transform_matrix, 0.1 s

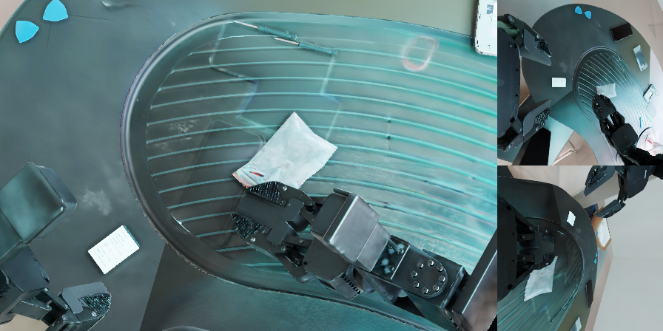R 309 15 33, 44 72 -53, 85 -52 0, 0. L 256 192 82, 25 -33 -91, -79 -61 0, 82. Camera 147 3 838, 26 2 -97, -1 -100 -2
right matrix: 0.276 0.852 0.444 0.309 0.451 -0.523 0.723 0.015 0.849 0.000 -0.529 0.033; gripper: 0.000
left matrix: 0.555 -0.792 0.254 0.256 -0.718 -0.610 -0.334 0.192 0.420 0.003 -0.908 0.082; gripper: 0.082

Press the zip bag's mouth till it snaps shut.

right matrix: 0.276 0.852 0.445 0.299 0.450 -0.523 0.723 -0.003 0.849 0.001 -0.528 0.055; gripper: 0.040
left matrix: 0.554 -0.793 0.253 0.256 -0.719 -0.609 -0.334 0.192 0.419 0.003 -0.908 0.082
